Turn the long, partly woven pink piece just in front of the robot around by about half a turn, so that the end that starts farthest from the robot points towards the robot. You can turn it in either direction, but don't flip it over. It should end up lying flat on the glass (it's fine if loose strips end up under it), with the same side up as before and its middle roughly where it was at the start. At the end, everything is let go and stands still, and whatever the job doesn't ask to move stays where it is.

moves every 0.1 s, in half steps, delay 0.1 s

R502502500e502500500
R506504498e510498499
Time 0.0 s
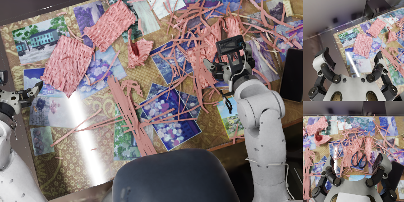C582 R554768327476559577595499530121e584764209 L407761306511556582599499487121e439760195

R512508497498498500500e520496497
R520514495e532492496
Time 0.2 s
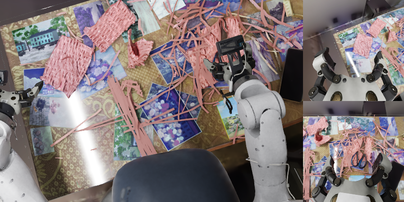C582 R555768327475559577595500531121e585764209 L407761306511556582599499487121e439760195

R526518493496498498500e542490494
R533524492494498496500e552484493
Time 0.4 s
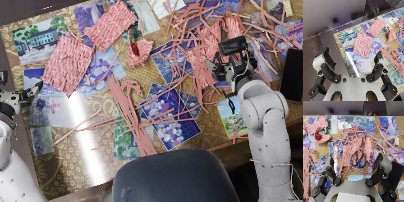C582 R557770327474560576595500532121e589763209 L407761306511556582599499487121e439760195

R540524492494498496500e560480493
R547524489494498496500e569474492
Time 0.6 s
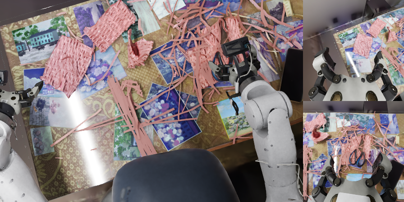C582 R560772326474561574594500533121e595761208 L407761306511556582599499487121e439760195

R553522489492498496500e575466492
R555520487492498496500e580458496
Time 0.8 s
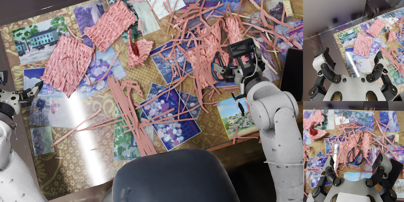C582 R565774324473564572594501534121e604757207 L407761306511556582599499487121e439760195

R561516489492498496500e584450497
R561514487490498493500e586440501
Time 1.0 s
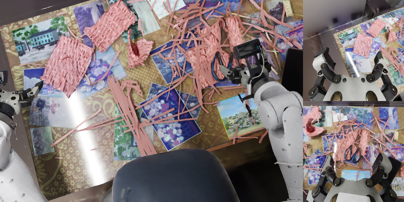C582 R569775324473565571594501535121e610753207 L407761306511556582599499487121e439760195

R565508492490498493500e586430507
R560502493490498493500e586420511
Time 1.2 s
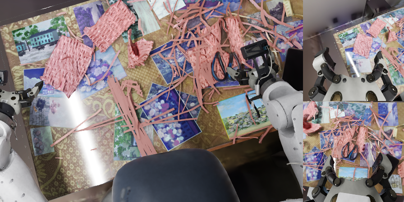C582 R574776323473568568593502535121e618747208 L407761306511556582599499487121e439760195

R562496495488500493500e581412516
R554488497488498493500e575404524
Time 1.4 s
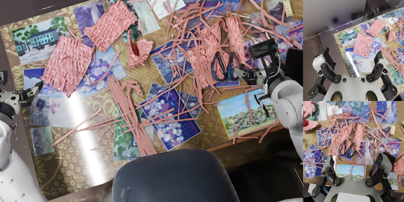C582 R581775322473571565593503535121e628736210 L407761306511556582599499487121e439760195

R550480503490498493500e568394530
R542476508490498491500e560388539
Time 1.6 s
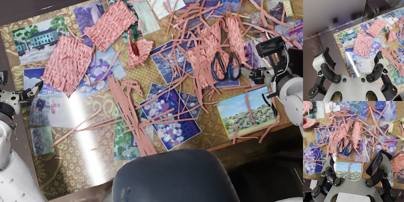C582 R585772322473574562593504536121e634726213 L407761306511556582599499487121e439760195

R531472512488498491500e547382549
R519468515488498491500e535380558
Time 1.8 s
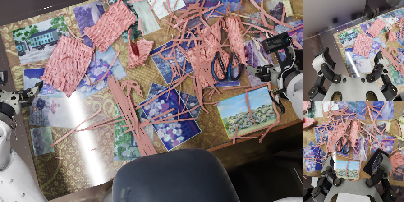C582 R587770323474576560593504536121e638717216 L407761306511556582599499487121e439760195

R505466518488498491500e520378565
R491468522488498491500e506378572
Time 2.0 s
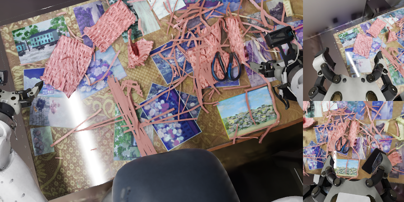C582 R587767325475579556593505535121e640705222 L407761306511556582599499487121e439760195

R477468523490498491500e492380578
R455478520488496491500e475388585
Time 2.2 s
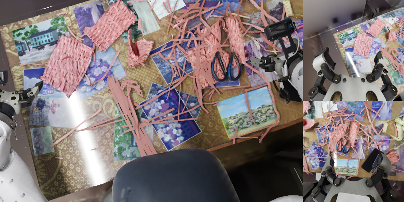C582 R584763327476581554593505535121e640694230 L407761306511556582599499487121e439760195

R447480519486496491500e461394588
R429482520488496491500e445402593
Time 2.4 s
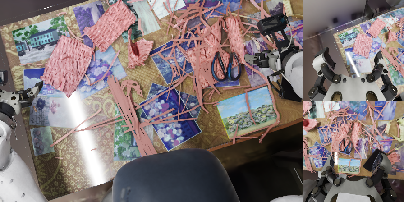C582 R577760330477584549593505535121e635681240 L407761306511556582599499487121e439760195

R417494511488496491500e431412592
R404504503486494491500e419422592
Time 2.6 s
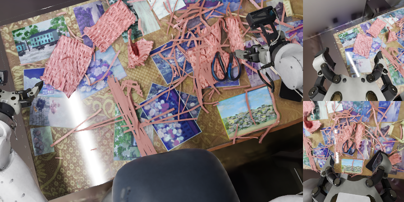C582 R571760330478586546593505535121e630675247 L407761306511556582599499487121e439760195

R394512494486494491500e407436589
R387522484486494491500e397448584
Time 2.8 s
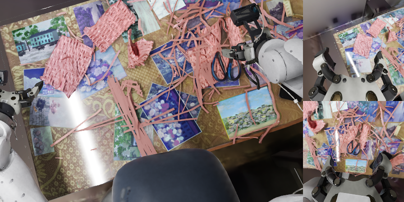C582 R560761330479589541593505535121e621668256 L407761306511556582599499487121e439760195

R383532472484492491500e390460578
R382540459484492491500e384470570
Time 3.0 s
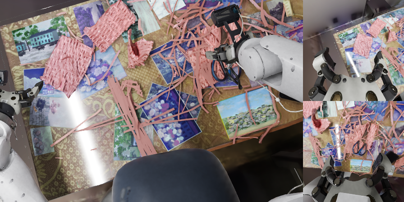C582 R546764327481592534593506537121e608663265 L407761306511556582599499487121e439760195

R381546447484492491500e380482562
R383550433484492491500e379492553
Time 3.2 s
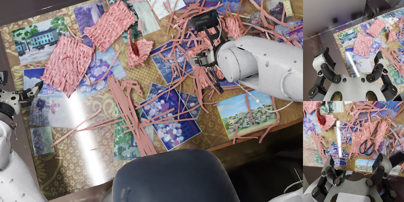C582 R537767323482594530593506537121e600662269 L407761306511556582599499487121e439760195

R388554424485492489500e379500543
R396556416485492489500e382508536
